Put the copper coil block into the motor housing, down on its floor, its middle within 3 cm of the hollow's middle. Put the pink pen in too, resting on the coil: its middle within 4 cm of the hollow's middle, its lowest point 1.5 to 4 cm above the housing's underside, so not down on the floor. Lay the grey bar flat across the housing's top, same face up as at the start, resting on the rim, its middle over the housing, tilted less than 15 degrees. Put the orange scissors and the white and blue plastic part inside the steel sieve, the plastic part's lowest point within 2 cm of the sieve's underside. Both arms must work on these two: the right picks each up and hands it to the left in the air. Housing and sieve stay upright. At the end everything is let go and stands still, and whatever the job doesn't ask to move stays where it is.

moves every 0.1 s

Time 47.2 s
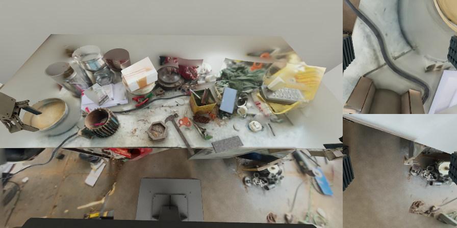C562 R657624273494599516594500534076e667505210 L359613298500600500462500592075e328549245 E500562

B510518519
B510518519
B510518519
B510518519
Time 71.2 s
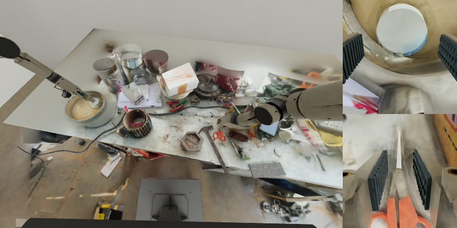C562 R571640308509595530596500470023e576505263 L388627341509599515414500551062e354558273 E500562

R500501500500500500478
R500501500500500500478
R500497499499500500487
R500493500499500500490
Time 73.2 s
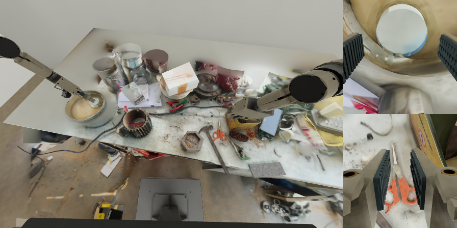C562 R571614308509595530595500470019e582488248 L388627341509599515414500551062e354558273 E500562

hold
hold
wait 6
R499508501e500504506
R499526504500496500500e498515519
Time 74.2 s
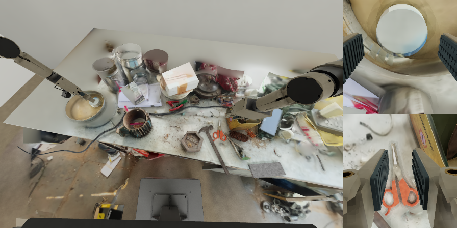C562 R571617309509595530596500472021e582490251 L388627341509599515414500551062e354558273 E500562

R497545504500492500500e496526530
R496554500499491500500e494534534
R495551496499491500500e494533529
R496534495499494500500e496523519
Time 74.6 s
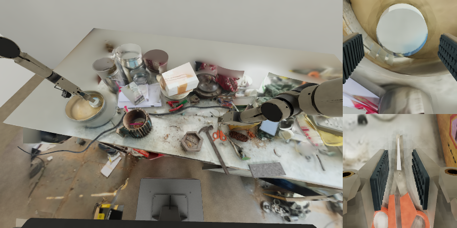C562 R569637309505595531599500484021e580501262 L388627341509599515414500551062e354558273 E500562

R498514496e499510507
R500503499
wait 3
R500501501
R500502501
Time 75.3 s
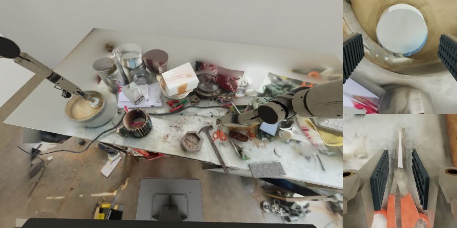C562 R569639309504595531599500485021e580503264 L388627341509599515414500551062e354558273 E500562

R500503500
R500503501
R499502501
R500502501
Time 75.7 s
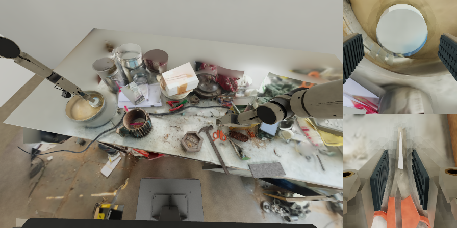C562 R569640309504595531599500485021e580504264 L388627341509599515414500551062e354558273 E500562

hold
R500502500
R500502501
R500502501
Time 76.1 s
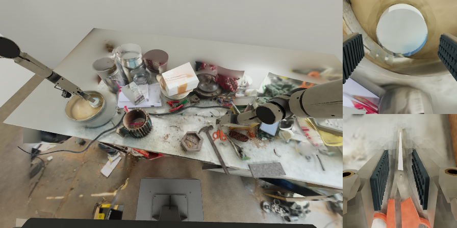C562 R569640310504595531599500485021e580505265 L388627341509599515414500551062e354558273 E500562

R500502500
R500502501
R500502501
R500502500
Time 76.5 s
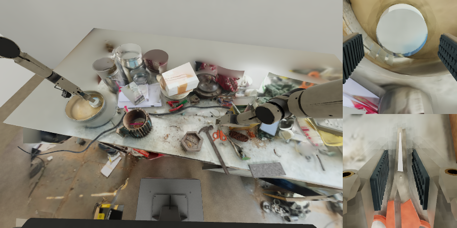C562 R569641310504595531599500485021e580505265 L388627341509599515414500551062e354558273 E500562

R500500500
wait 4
R500501500500500500479
R500501500500500500479
R500495500500500500487
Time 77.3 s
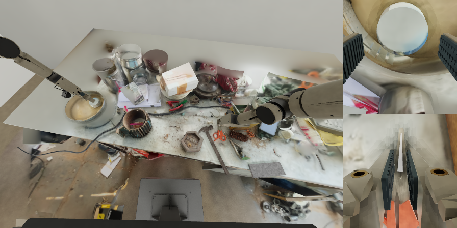C562 R569640310505595531599500485011e580504264 L388627341509599515414500551062e354558273 E500562

R499492500500500500490
R500482499500500500490
R500474499500500500490
R498466493
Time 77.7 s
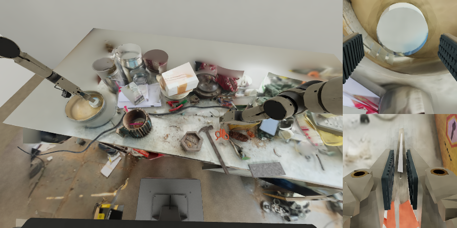C562 R569631309505595531599500485011e582498259 L388627341509599515414500551062e354558273 E500562

R497461486
R497464483
R497469481
R498478485
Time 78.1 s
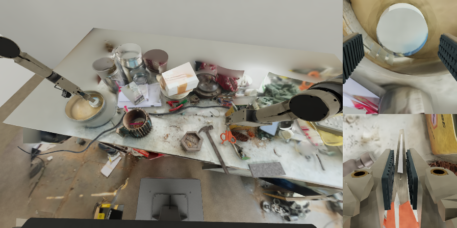C562 R568617301505595531599500485010e583487248 L388627341509599515414500551062e354558273 E500562

R498484491
R499492495
R499498499
hold
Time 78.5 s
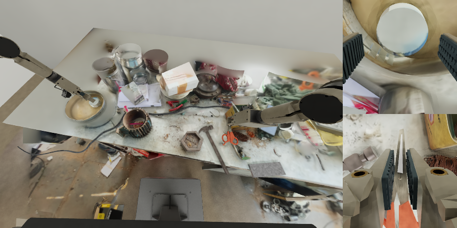C562 R568614299505595531599500485010e583485244 L388627341509599515414500551062e354558273 E500562

hold
R498501501e501501502
R494502505501498502490e502502505
R488503510503496504490e504504508
R482505514505495505490e506506513
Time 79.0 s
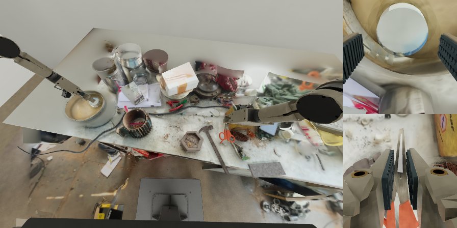C562 R564615303500594535599505489010e585486247 L388627341509599515414500551062e354558273 E500562

R474506517506494507490e507509517
R467505518506493509490e508511520
R460504519507492511490e510513522
R454502519508491514490e511516524
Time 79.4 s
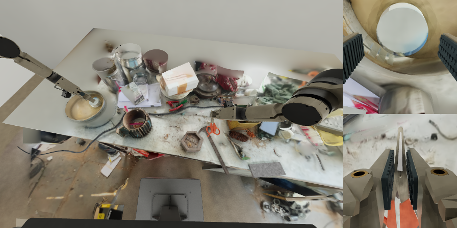C562 R548617312481588544598520502011e589491255 L388627341509599515414500551062e354558273 E500562

R449498518508491517490e513519526
R446493516508492519490e515522526
R444487513509492521490e515524526
R444481510509492523490e515527526
